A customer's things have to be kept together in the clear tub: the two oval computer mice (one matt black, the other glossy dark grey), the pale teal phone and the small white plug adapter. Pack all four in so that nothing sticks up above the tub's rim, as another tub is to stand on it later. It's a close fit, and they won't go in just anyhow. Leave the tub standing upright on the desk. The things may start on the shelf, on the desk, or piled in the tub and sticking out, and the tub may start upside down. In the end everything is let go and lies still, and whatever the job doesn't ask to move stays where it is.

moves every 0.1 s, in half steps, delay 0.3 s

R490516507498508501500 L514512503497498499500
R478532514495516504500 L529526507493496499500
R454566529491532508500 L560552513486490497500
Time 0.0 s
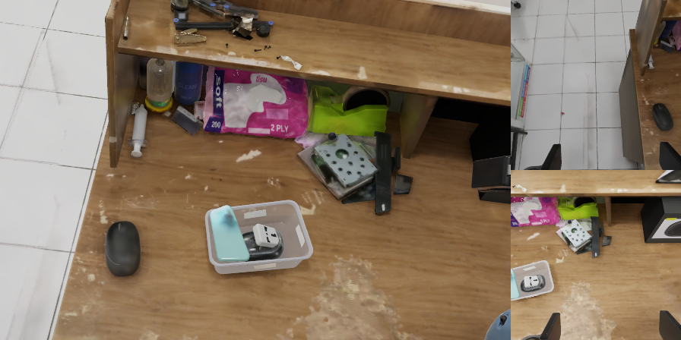C556 R590634337504587549600499493088 L424634345501588548600503492088

R435594541488544512500 L585576520480486498500
R415626555482560514468 L614600526474482496475
R399646564479570518468 L635616530470478496475
R389660570478576519468 L650628535465476496475
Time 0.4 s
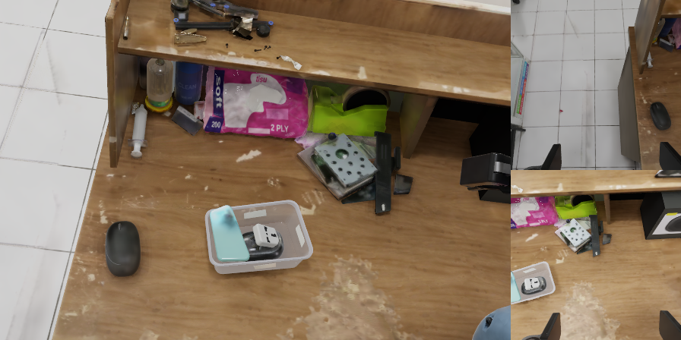C556 R587637338506588547599501487088 L428636346501589546600502493088

R382668574478580519490 L659636535465474496490
R377674573476582519477 L664640535463474496484
R377676573476584519492 L666642535463474496500
R375676574476586519500 L668642534463474496500
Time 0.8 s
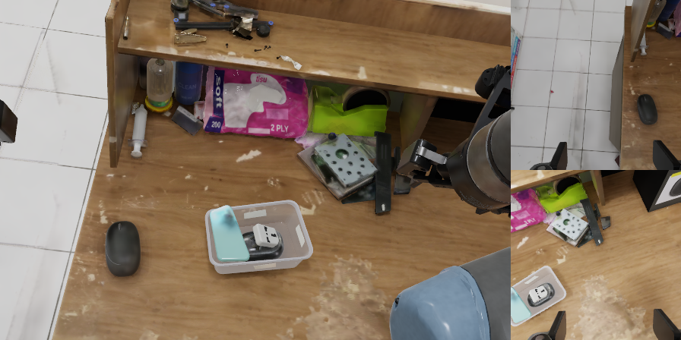C556 R576654346511592538592506460072 L443649350500594535600500501071

R375678574477586521500 L668640536463474496500
R373676575477586521500 L659632533465474496500
R374676577477584521500 L650626533465476496500
R381668572477580521500 L625606526472480497500
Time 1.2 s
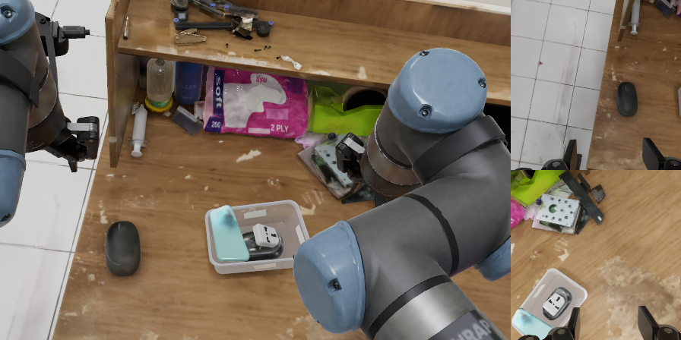C556 R561675355514596523572507431056 L462666354499598519599499512063

R386660569478576519500 L604588522477484497500
R403634558480564515500 L572560514484490498500
R421612548484554514500 L546536510490494498500
R446576532491536508500 L525520507496496500500
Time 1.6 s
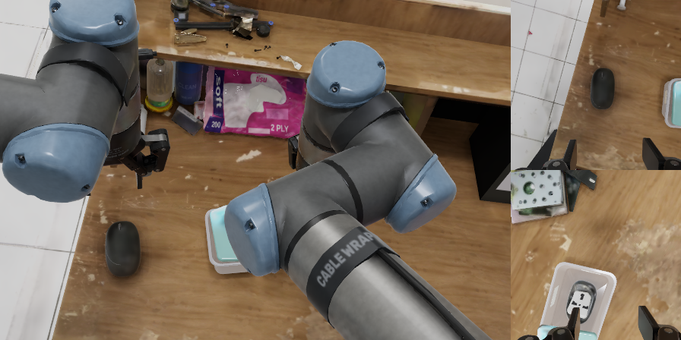C556 R547695364510599509543504410056 L480681358499600505597499522063

R466548522493524505500 L512508503
R481526512497512503500 L505504502
R490512507498506501500
R495506504
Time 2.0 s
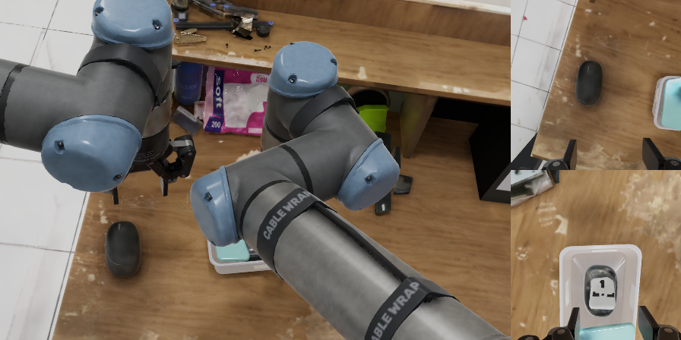C556 R537709370506600501521499402056 L487687359500600500597500526063

hold
hold
hold
hold
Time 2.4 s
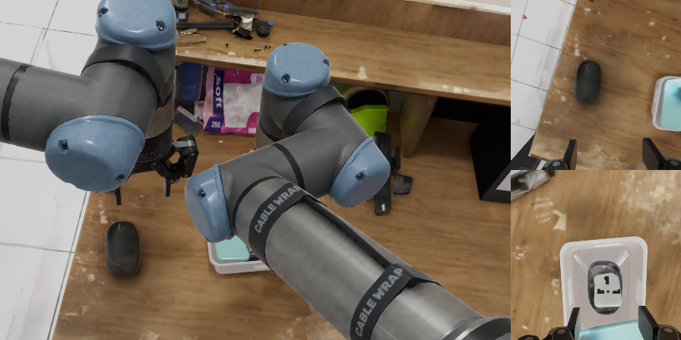C556 R535712371505600499517498401056 L487687359500600500597500526063

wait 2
R503516497
R504534494
R505562491497500499500
R507584490
R506588493
R506588493
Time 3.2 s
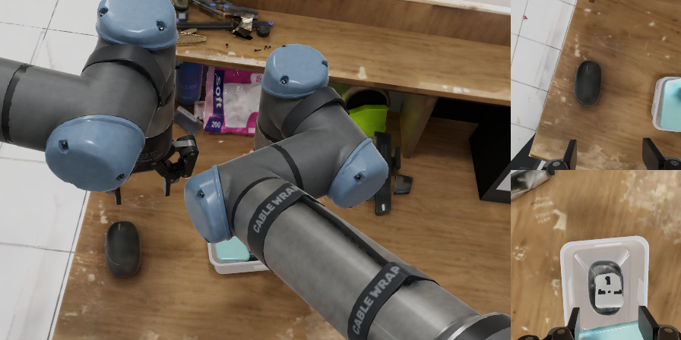C556 R535713371505600499517498401056 L487687360500600500597500526063

R507574495
R505562496
R505544498500500500460
R504528498500500500460
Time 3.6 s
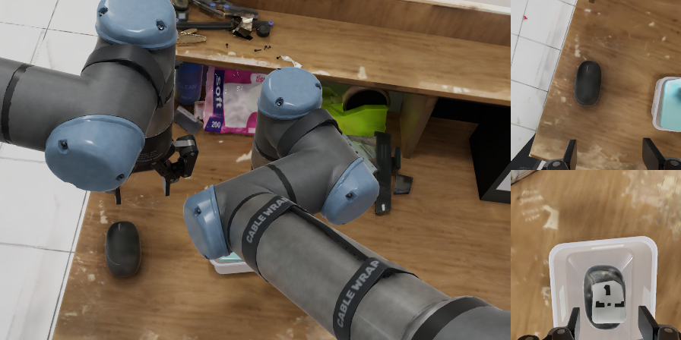C556 R535723370506600498517497401056 L487687360500600500597500526063

R504516498500500500460
R502508499
R502504499500500500460
R502502499500500500466
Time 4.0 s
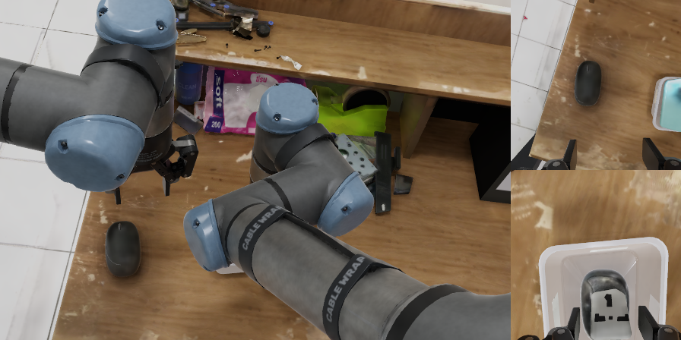C556 R536729370506600498517497401052 L487687360500600500597500526063

R502498499500500500466
R502492499500500500466
R502472499
R501452497
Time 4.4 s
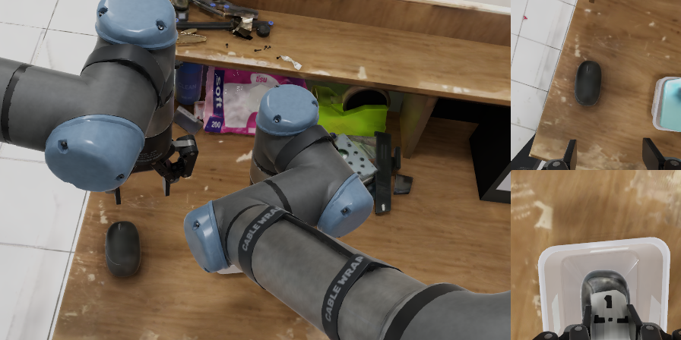C556 R536729370506600498517498401035 L487687360500600500597500526063

R531432497 L517512504
R561420495501498502490 L531524506500502500500
R612432491502498504490 L561548515500504500500
R653448485502496505490 L586568521500506500500
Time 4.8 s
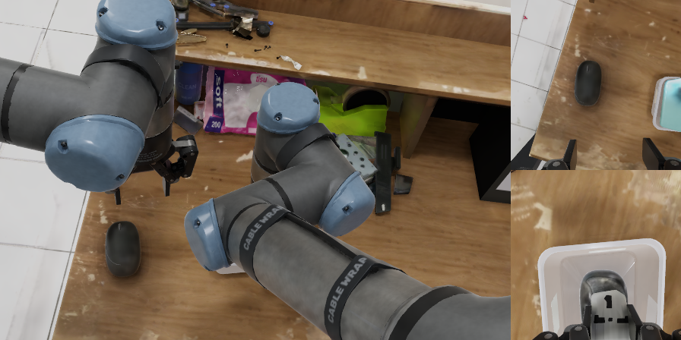C556 R536727369506600498517497401035 L487687360500600500597500526063

R682476482503494507490 L615590528500510500500
R701500475501494508490 L638604536500510500500
R691530478503494507490 L642610536500512500500
R678552479502494505490 L642610536500510500500
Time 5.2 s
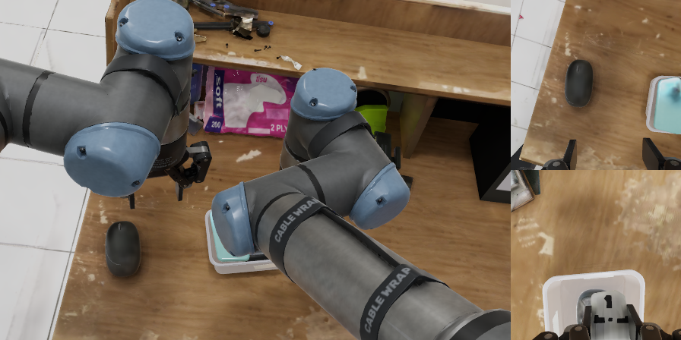C556 R548719369505600499518498402035 L493692361500600500597500525063

R635564485502496505490 L622594530500510500500
R597572488502496504490 L603578525500508500500
R560556491 L571554517
R533538495 L544534511
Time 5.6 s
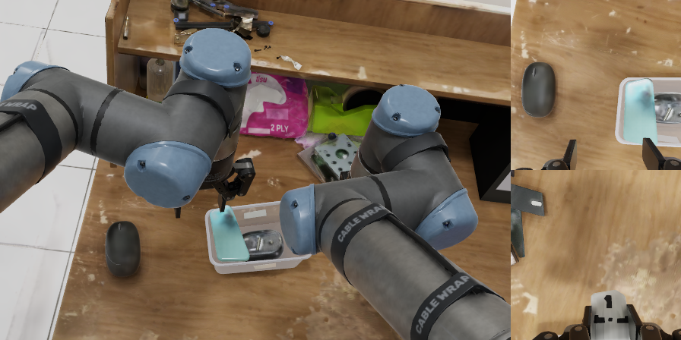C556 R570722366502600500520499402035 L509705365500600500598500521063

R516520497 L525518507
R508510499 L513508505
R503504501 L508504503
R500500500 L505502502
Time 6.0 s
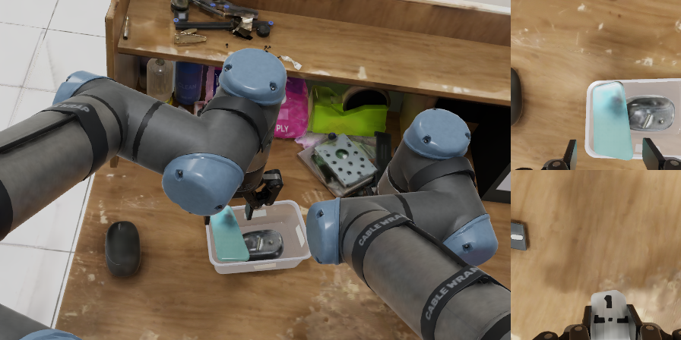C556 R580729365500600500522500402035 L519712367500600500598500518063

R498496501
R498496501
R498496501
R498496501
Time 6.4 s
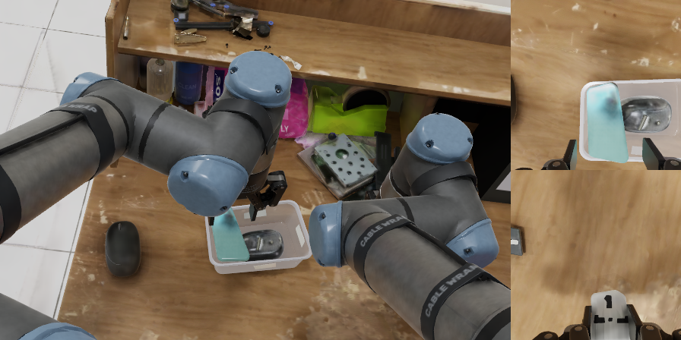C556 R581730365500600500522500402035 L520713367500600500598500518063

R496496502
R496496502
hold
hold
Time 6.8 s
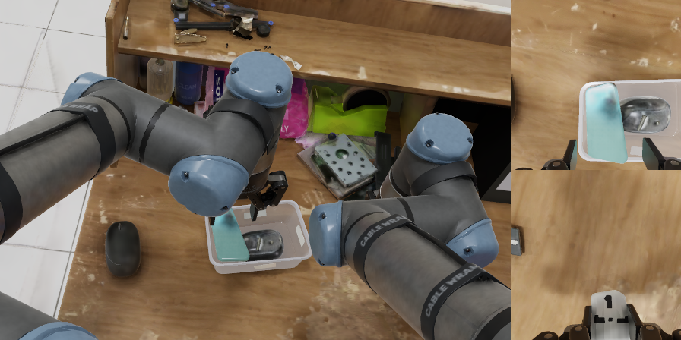C556 R581730365500600500522500402035 L520713368500600500598500518063

hold
hold
hold
hold
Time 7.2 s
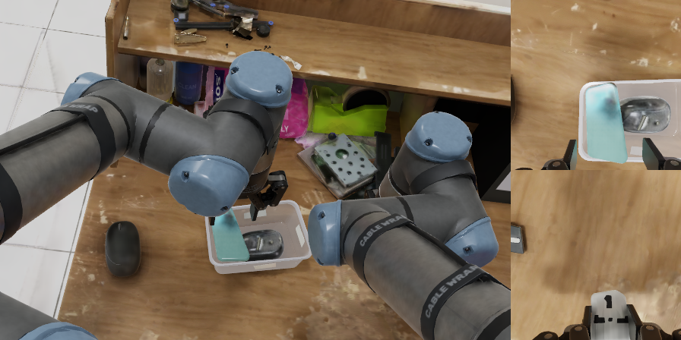C556 R580730365500600500522500402035 L520713367500600500598500518063

R502514499 L500514500
R500526500 L500528500
R499536498 L500550500
R499542498 L500572500
R499540498 L500576500
R499538498 L500574500
R499528498498500501522 L500560500
R501520497498500501522 L500548500
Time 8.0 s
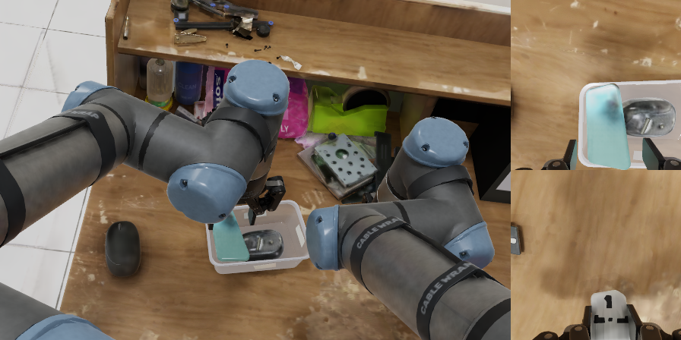C556 R580733365500600500522500402035 L520718367500600500598500518063

R501512497498500501522 L501534502
R501508497500500500522 L501524502
R501500497500500500522 L505516502
R501492497500500500507 L507510501
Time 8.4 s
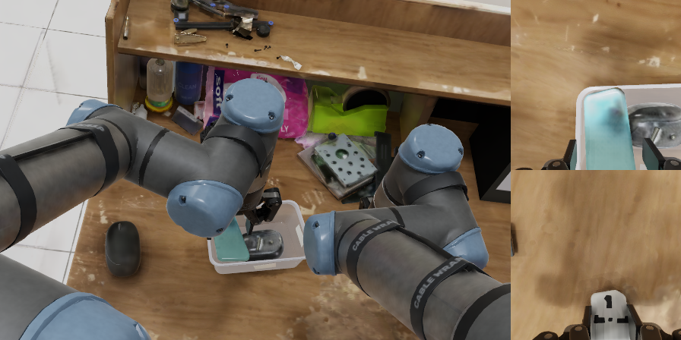C556 R580736365500600500522500402035 L520725367500600500598500518063

R501492497 L512506501
R501492497 L517504504
R500494500 L519502505
R500496500 L521502504
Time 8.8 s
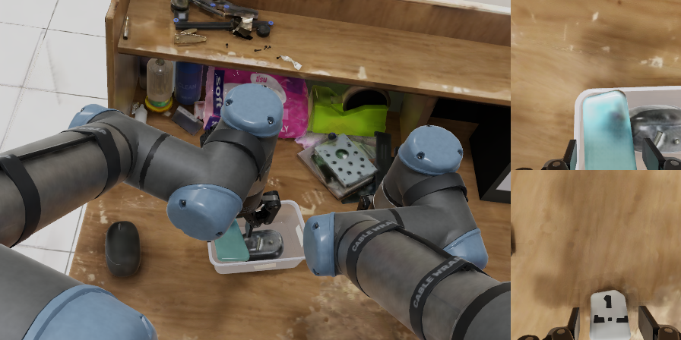C556 R580737365500600500522500402056 L520727367500600500598500518063

L519502503
L514502503
L510502502
L507502501
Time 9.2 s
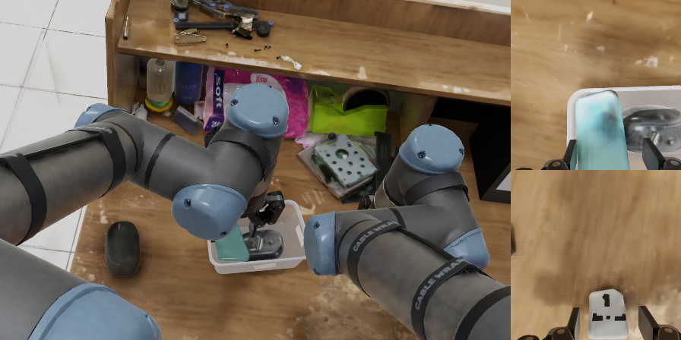C556 R580736365500600500522500402056 L522727368500600500598500518063

L504502500
L504502500
hold
hold
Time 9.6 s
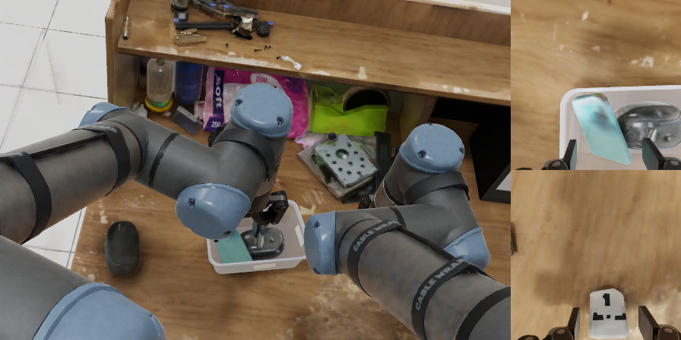C556 R580736365500600500522500402056 L523727368500600500598500518063

hold
hold
hold
R500480500 L496484500500510500500
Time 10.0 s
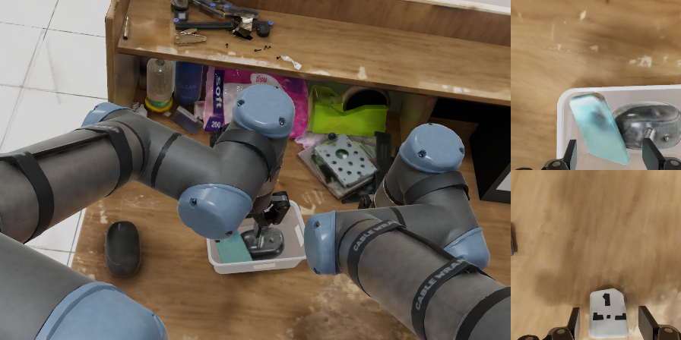C556 R580736365500600500522500402056 L524728368500600500598500518063

R500460500 L496468500500518500500
R484440503510476507500 L478450499500550500500
R466426506521452513500 L461436502502580499500
R433428512537418521474 L433432501502614499500
R406432515549392527474 L410432500500640500500
R382440519557374532474 L394438496500658500500
R367448521563362534490 L383440497500668500500
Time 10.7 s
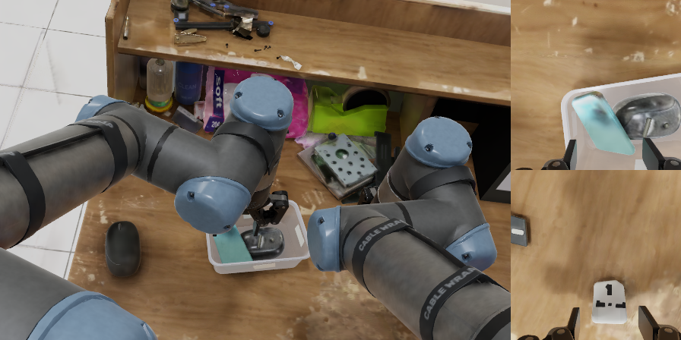C556 R578730366497600503530504405056 L522723368500600500600500500063

R358454520566358537482 L381448497500666500500
R354460520569354538500 L380452496500664500500
R353468518569354538500 L394460496500644500500
R353476518569354538500 L409468496500624500500
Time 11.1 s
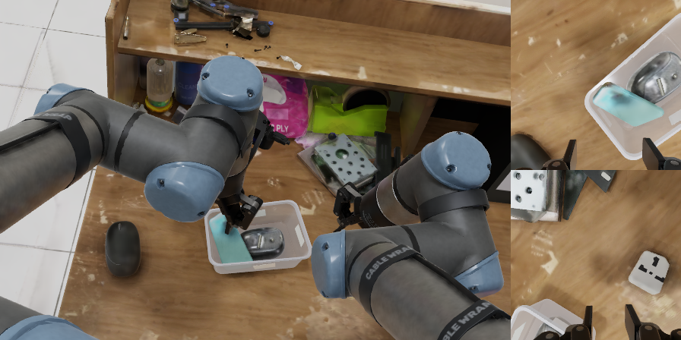C556 R566723368479596519568529433032 L511716368500600500583500445063

R361486517565364535500 L433476497500588500500
R370494517563374534500 L457486497500556500500
R398506512551396528500 L477492497500530500500
R421516508541414524500 L488496497500514500500
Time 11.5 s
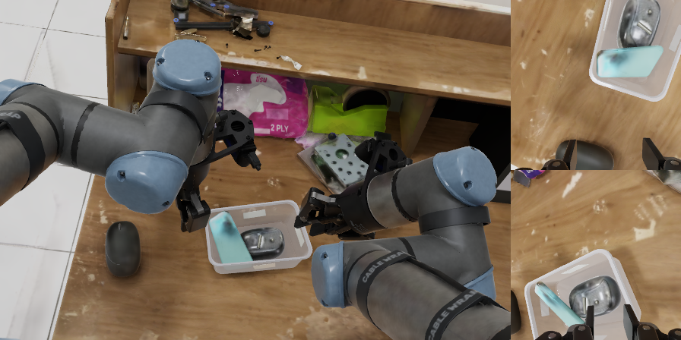C556 R548719370450584522585552494030 L499711368500600500539500408063

R450514505527442517500 L495498498500506500500
R470512502517464510500 L497498497
R486508502509482505500
R494504501503492503500
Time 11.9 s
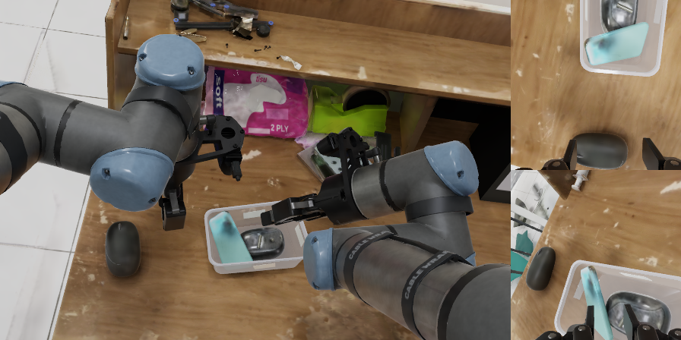C556 R534719372432573512569557543030 L495710368500600500522500402063

hold
hold
hold
hold
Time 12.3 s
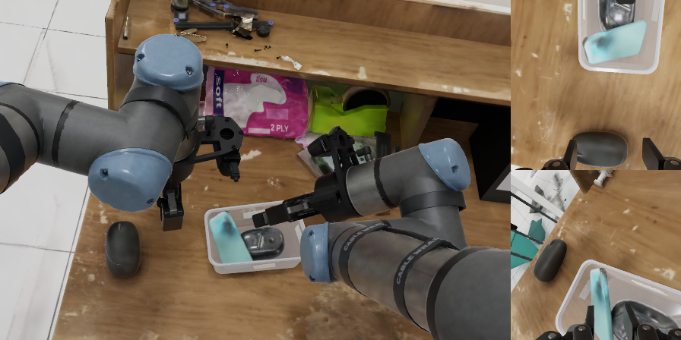C556 R532720372429570509562557554030 L495709367500600500521500402063

hold
hold
R484510503
R467520504502500499500
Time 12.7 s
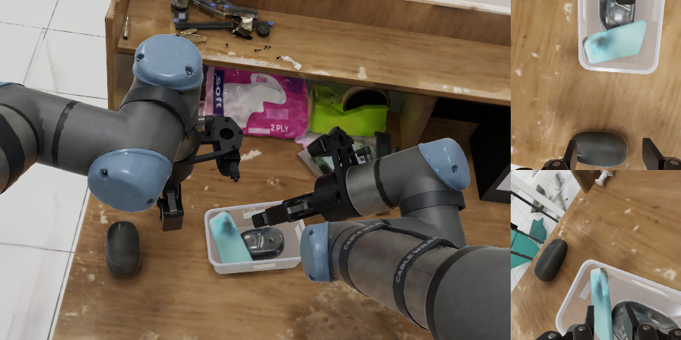C556 R532720372429570508562557554030 L495709367500600500521500402063

R452534506
R443544505
R443550505
R447550504
R455542502
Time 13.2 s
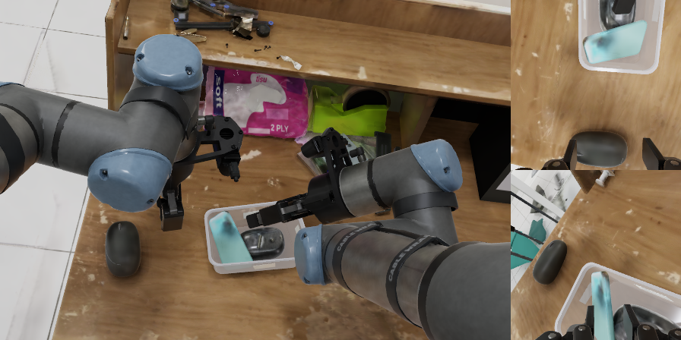C556 R529722373429570508562557554030 L495709367500600500521500402063

R462536503
R470528502
R478522501
R485514500500498500470
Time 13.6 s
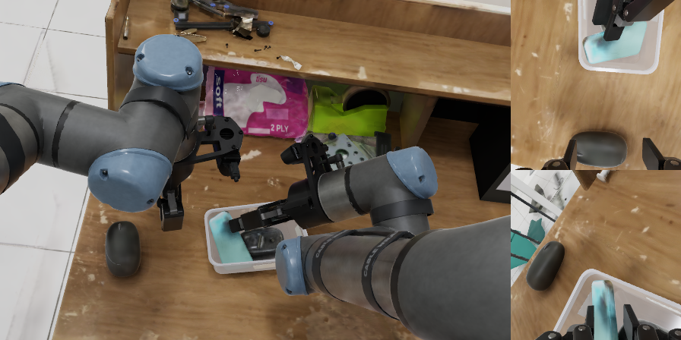C556 R523728374429570509562557555030 L495710367500600500521500402063

R488506499500496500470
R493500499504490498470
R495496498506482499490
R498486496508472499479
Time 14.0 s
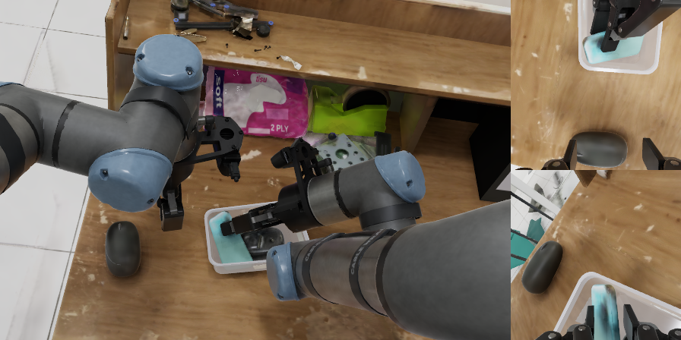C556 R520731374429570508562557555030 L495710367500600500521500402063

R502478495510466498486
R505462496508466499486
R507448495506468499487
R507436497504476500490
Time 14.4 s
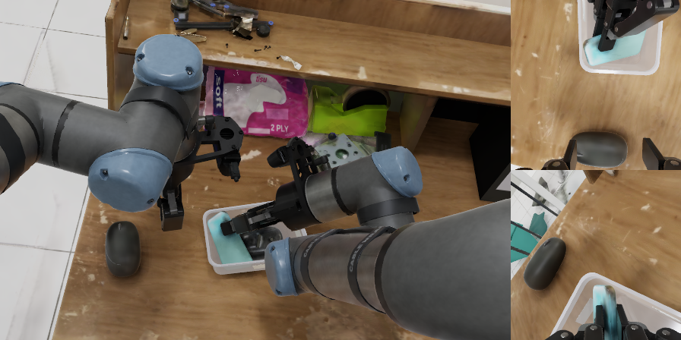C556 R519731373429570505558555560014 L495709367500600500521500402063

R506426499503484501491
R520418502496510502491
R533412505491532500491
R567424508480570500491
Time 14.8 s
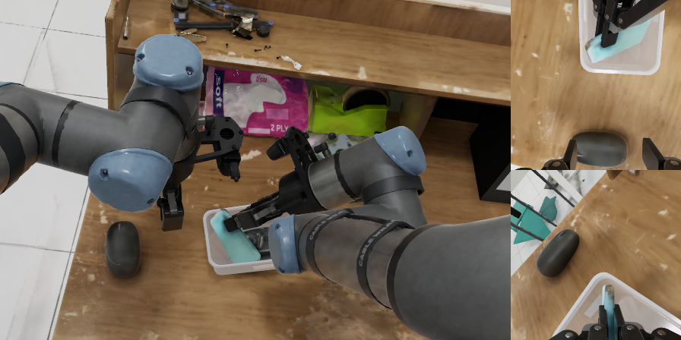C556 R520726373429570497550554568009 L495709367500600500521500402063

R598440510469600498491
R623458512462626499491
R641470513458640499491
R649480511456650500491 L519504503
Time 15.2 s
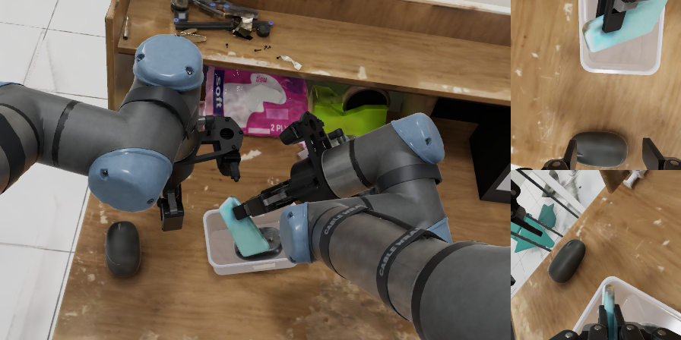C556 R524716373429570503558556560009 L495709367500600500521500402063

R653486511456654500491 L537510504
R658492512456656500491 L573518507
R660494511458656499491 L602526510
R662496510458656499491 L638536512
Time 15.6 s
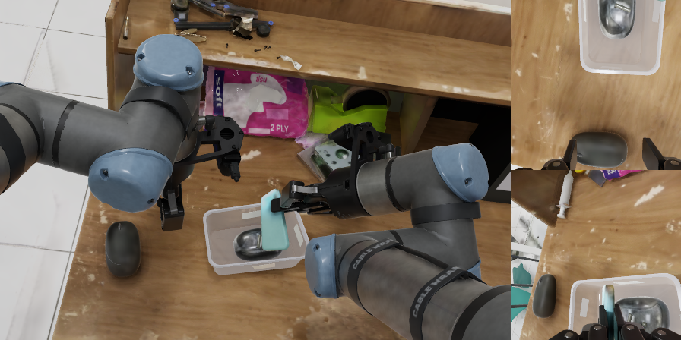C556 R539713375439574527579561510009 L495710367500600500521500402063

R659498509458654499491 L665542513
R649500507461646500491 L674544513
R639502504462636499491 L673544512
R613498505471612498491 L648538509
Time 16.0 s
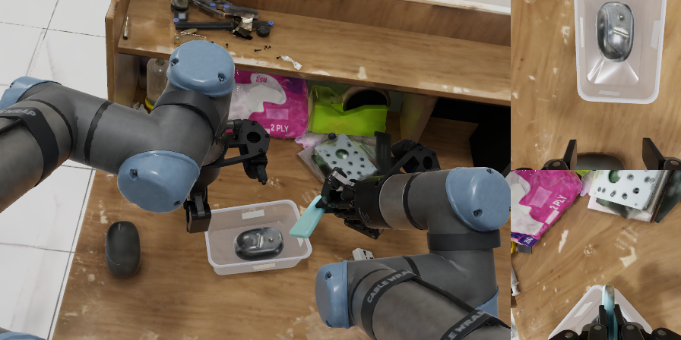C556 R559712376464582544566556450009 L506712369500600500521500402063

R593498503475590498491 L623532507
R562496501484560498491 L583522505
R538496501491538500491 L552514504
R520496502496520500491 L527510501
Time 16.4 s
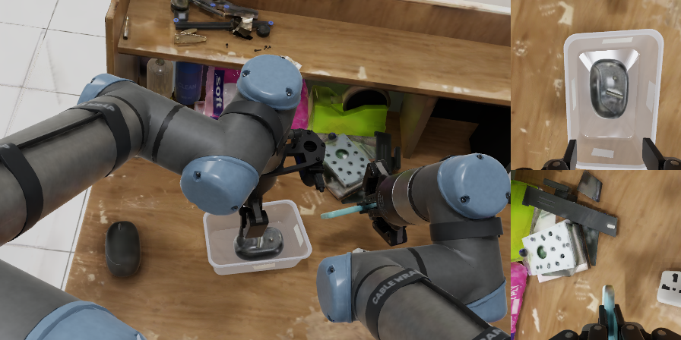C556 R575713377490590543526544414009 L526717370500600500521500402063

R512496501500510500491 L513506501
R505496502 L506504499
R503496501
hold
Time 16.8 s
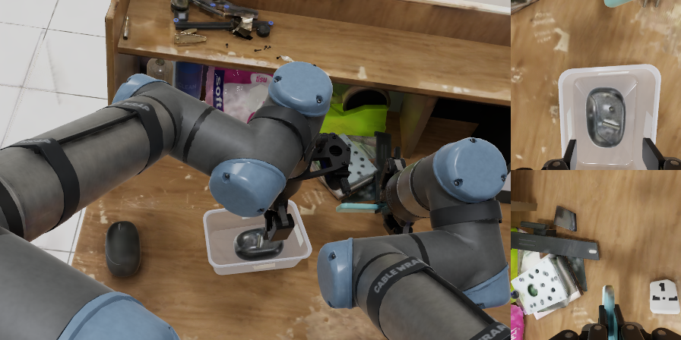C556 R581713377499592539508539408009 L534719371500600500521500402063

hold
hold
hold
hold
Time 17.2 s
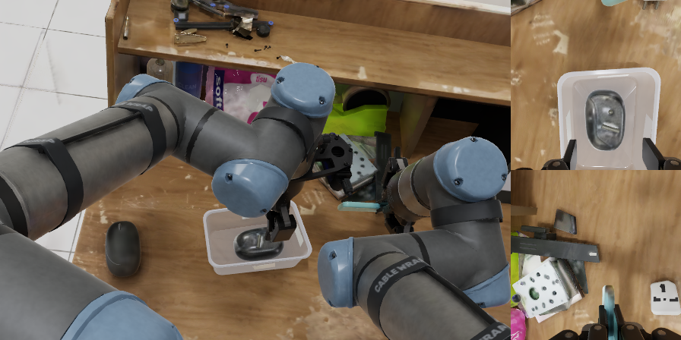C556 R582713377500592539507539408009 L535720371500600500521500402063

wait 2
L500520500502498499495
L499538498504496498495
L499566498505494498495
L499586498505494498490
L499586498
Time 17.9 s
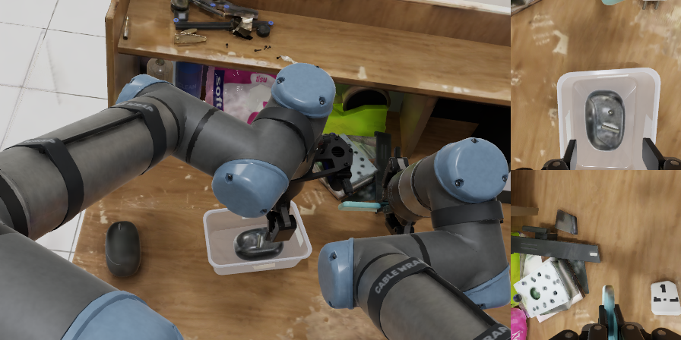C556 R582713377500592540507540408009 L535720371500600500521500402063

L499582498
L499568498
L499556498500500500504
L500540500500500500460
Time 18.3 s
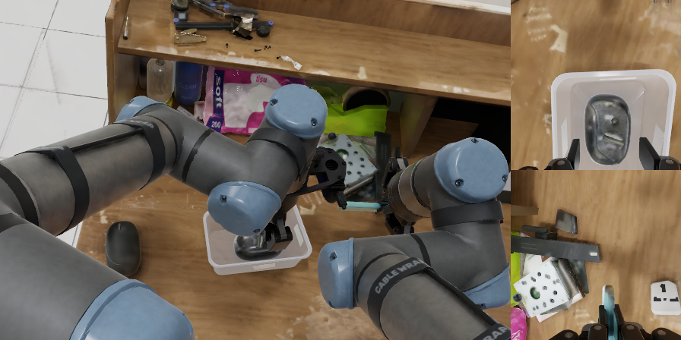C556 R582713377499592540507540408009 L535729371501600502523502403056

L500526500500500500460
L500516500500500500460
L499508498500500500460
L499504498500500500460
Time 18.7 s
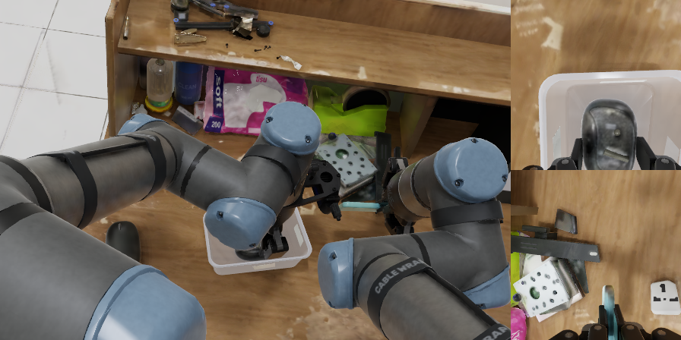C556 R582713377499592540507539408009 L535735371501600503524503403054

L499504498498500501460
L499498498498500501460
L499492498
L499472498
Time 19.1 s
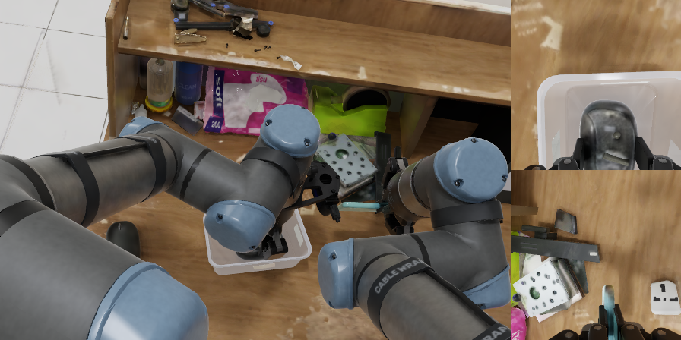C556 R582713377499592539507539408009 L535736371501600503524503403050

L499452498
L498418501500494500490
L498390501502490499490
L464392498503454503490
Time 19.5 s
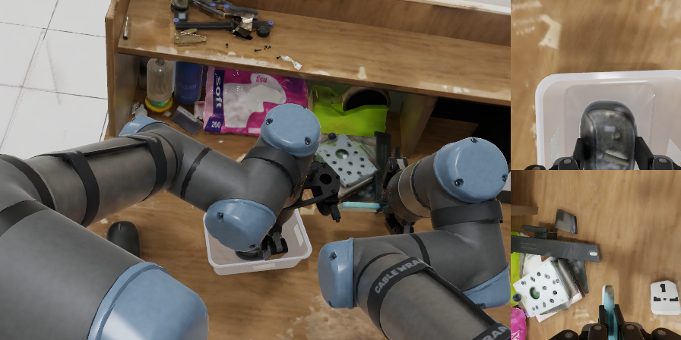C556 R582713377499592539507539408009 L535736370501600502524502403050

L430402496505420507490
R480502498 L389424492507384512490
R459504496 L362446488508360514490
R418506492 L343464486507346516490
